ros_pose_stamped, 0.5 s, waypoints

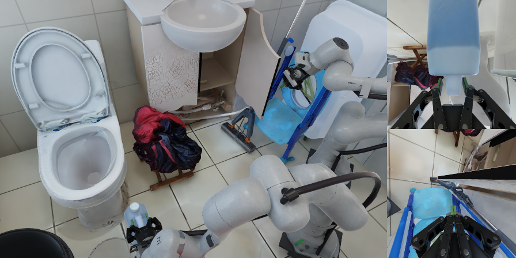R 335 -291 491, 49 -9 -87, 81 -31 49, 0. L 631 555 216, 72 -52 -46, 59 81 -1, 58. Camera 221 913 1295, 32 -62 -72, -87 -49 4
right_pose: {position: {x: 0.3354, y: -0.2914, z: 0.4909}, orientation: {x: 0.789, y: 0.558, z: 0.181, w: 0.182}}
right_gripper: {position: 0.0000}
left_pose: {position: {x: 0.6313, y: 0.5554, z: 0.2162}, orientation: {x: 0.261, y: 0.813, z: -0.163, w: 0.495}}
left_gripper: {position: 0.0581}

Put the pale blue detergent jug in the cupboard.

right_pose: {position: {x: 0.3354, y: -0.2914, z: 0.4909}, orientation: {x: 0.790, y: 0.557, z: 0.181, w: 0.182}}
left_pose: {position: {x: 0.6358, y: 0.5547, z: 0.2160}, orientation: {x: 0.261, y: 0.811, z: -0.165, w: 0.497}}
left_gripper: {position: 0.0584}
